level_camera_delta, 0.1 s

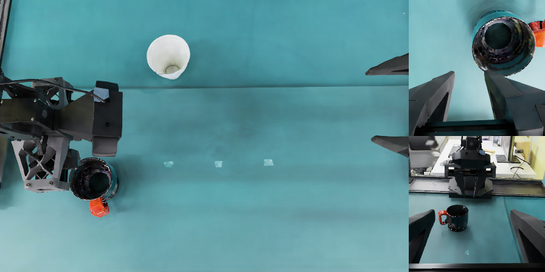R 182 370 135, -100 -1 2, 2 -5 100, 68. L -206 552 133, 11 99 -1, 5 -1 -100, 26. Camera 679, -1 96 26, 100 1 0

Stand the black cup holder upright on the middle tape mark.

L503502499500500507499
